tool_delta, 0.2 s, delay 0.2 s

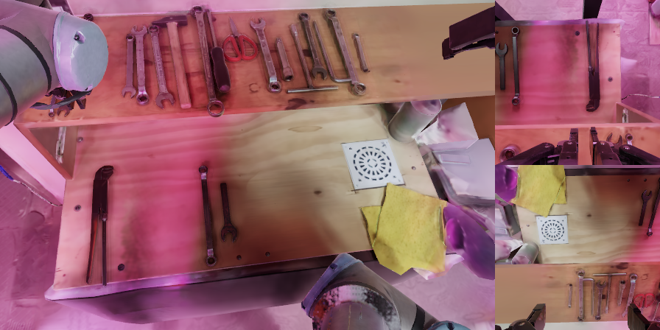R 327 319 353, -8 87 48, -99 -3 -12, 88. L -289 552 414, 0 100 0, -100 0 -10, 15. Camera 902, 6 88 46, 100 -7 0

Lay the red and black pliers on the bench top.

L431575504499501502501
